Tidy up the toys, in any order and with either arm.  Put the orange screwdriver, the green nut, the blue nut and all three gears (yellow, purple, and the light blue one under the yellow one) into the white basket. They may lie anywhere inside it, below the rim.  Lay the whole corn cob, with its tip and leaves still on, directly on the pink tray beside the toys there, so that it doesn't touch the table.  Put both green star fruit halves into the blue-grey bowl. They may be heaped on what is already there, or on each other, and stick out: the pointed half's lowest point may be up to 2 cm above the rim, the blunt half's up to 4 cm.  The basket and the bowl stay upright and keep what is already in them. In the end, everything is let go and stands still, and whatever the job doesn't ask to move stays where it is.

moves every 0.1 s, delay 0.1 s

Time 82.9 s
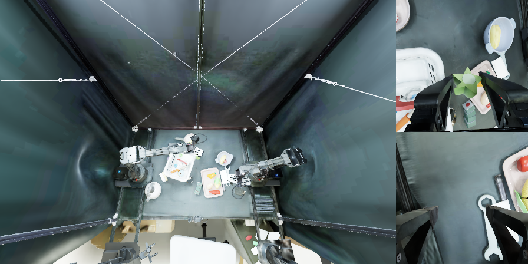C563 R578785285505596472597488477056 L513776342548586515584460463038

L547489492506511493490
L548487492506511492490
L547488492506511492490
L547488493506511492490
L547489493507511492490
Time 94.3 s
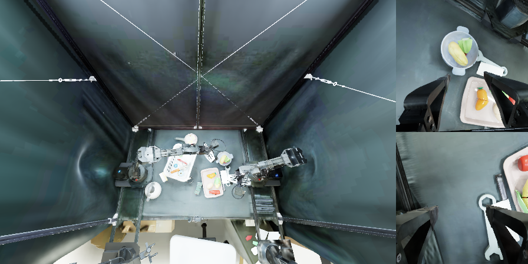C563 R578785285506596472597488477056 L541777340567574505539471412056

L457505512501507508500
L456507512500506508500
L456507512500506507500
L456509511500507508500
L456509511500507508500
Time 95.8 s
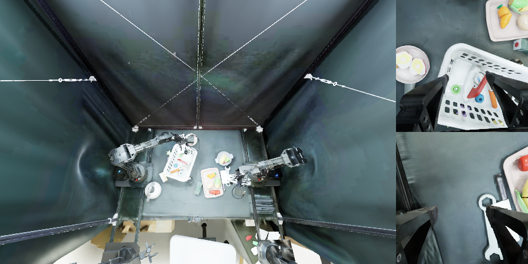C563 R578785285506596472597488477056 L488773350547587489502487401061

L456512507496507508500
L457513506496507507500
L457515507496508507500
L457517507496508507500
L457520507496508507500
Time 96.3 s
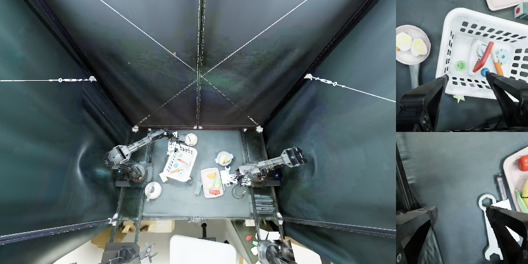C563 R578785285506596472597488477056 L470774354540590483488487402061

L457522506495507506500
L459526505495505506500
L460529504495504505500
L465534503495502505500
L468538503495500504500
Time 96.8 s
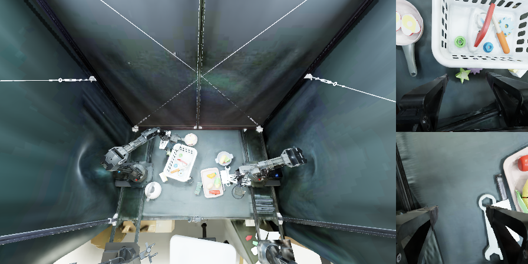C563 R578785285506596472597488477056 L454780357533592480476487404061

L475542501495498503500
L480541500495498503500
L486537497494498503500
L490534495493498503500
L493531494493498503500
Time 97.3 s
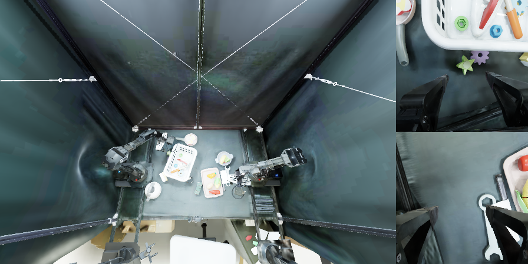C563 R578785285506596472597488477056 L446791359533592480475488404061

L493528495494498503500
L494526494494498503500
L494522494494498503500
L494521493494498503500
L494521493494498503500
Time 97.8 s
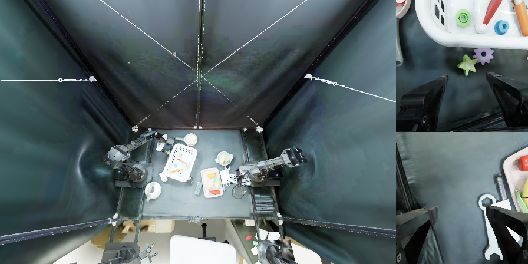C563 R578785285506596472597488477056 L445796360533593481475488404061

L494522493493498503500
L494519493493498503500
L494518493493498503500
L494517493494498503500
L494517492494498503500
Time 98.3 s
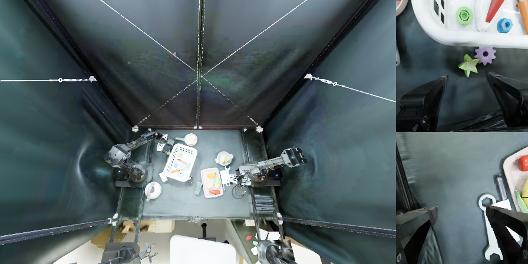C563 R578785285506596472597488477056 L445799360533592480476488404061

L495515492494498503500
L495514492493498503500
L495513492493498503500
L494513492493498503500
L494513492494498503500
L495513493494498503500
L495513492494498503500
L495513492494498503500
L495513492493499503500
L494513492493498503500
L495513492494498503500
L495512493494498503500
L495513492494499503500
L495512492494499503500
L495512492494498503500
L494512492494498503500
L494512492494498503500
L494513492494498503500
L495513492494499503500
L495512492494499503500
L495512492494498503500
L495512493494498503500
L495512492494498503500
L495512492494498503500
L492516490493499503500
L489519488492500504500
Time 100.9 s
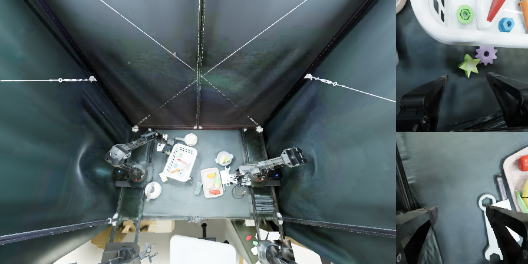C563 R578785285506596472597488477056 L445800360533593480476488404061

L491527485490501504500
L494531485489500505500
L496531485489500505500
L496528486491500504500
L497525486493500503500
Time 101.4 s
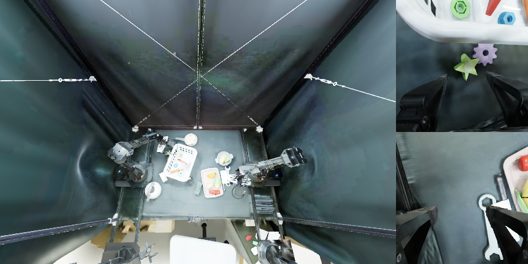C563 R578785285506596472597488477056 L444806358530592475474483405061

L498523486494499503500
L497520486494499503500
L497519486494499503500
L496520486494499503500
L496519486493499503500
